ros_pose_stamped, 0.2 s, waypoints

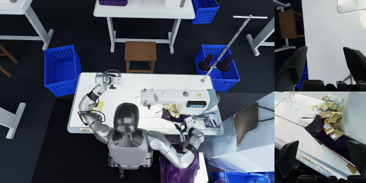R 168 -338 112, 68 44 -59, 49 -87 -7, 82. L 357 122 267, 40 -33 -86, -90 2 -43, 62. Camera -170 -38 1148, 47 1 -88, 7 -100 2
right_pose: {position: {x: 0.1684, y: -0.3375, z: 0.1119}, orientation: {x: -0.865, y: -0.212, z: -0.430, w: 0.148}}
right_gripper: {position: 0.0818}
left_pose: {position: {x: 0.3565, y: 0.1216, z: 0.2665}, orientation: {x: -0.648, y: 0.713, z: -0.266, w: 0.036}}
left_gripper: {position: 0.0616}

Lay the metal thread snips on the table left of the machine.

left_pose: {position: {x: 0.3532, y: 0.0938, z: 0.2782}, orientation: {x: -0.591, y: 0.772, z: -0.225, w: 0.063}}
left_gripper: {position: 0.0598}
